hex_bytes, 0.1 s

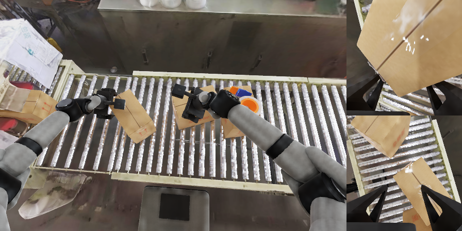R 32 637 301, -43 88 19, 35 -4 94, 79. L -309 720 360, 22 93 30, -13 33 -94, 87. Camera 848, -4 92 39, 100 4 0

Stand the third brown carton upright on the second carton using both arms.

90D76B8C488781D6E01C282582C7EE7FF8067D40C2
